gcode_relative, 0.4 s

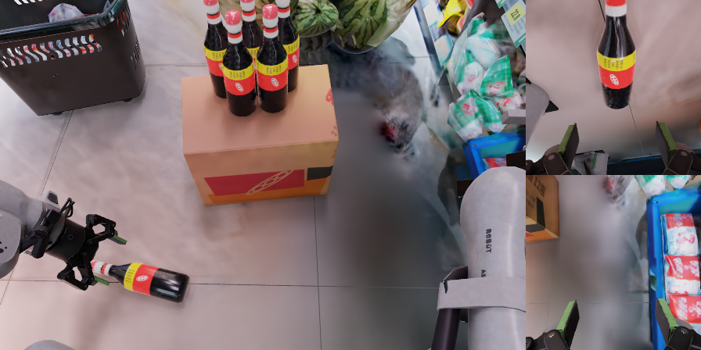R 350 -355 378, 47 1 -88, 2 -100 0, 87. L 271 381 175, -5 -43 -90, 98 -21 5, 88. Camera 3 4 987, 52 6 -85, 3 -100 -5

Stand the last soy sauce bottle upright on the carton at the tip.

T1 G91 G1 X0.0 Y0.0 Z0.0 A0.0 B0.0 C0.0 S87.6
T2 G91 G1 X2.5 Y-14.7 Z-50.6 A-1.5 B0.5 C-0.8 S87.6
